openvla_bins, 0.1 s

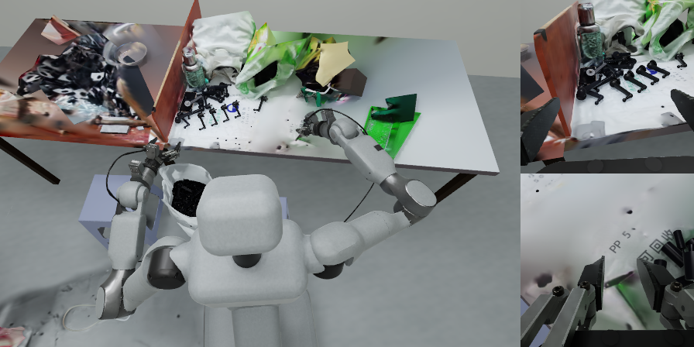R 187 -208 1328, -40 -14 91, 85 -43 31, 35. L -380 -142 1179, 22 -72 66, 98 18 -12, 100. Camera 1136, -2 -48 -88

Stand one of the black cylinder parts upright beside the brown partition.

130 128 132 125 130 127 85 128 128 128 128 128 128 255
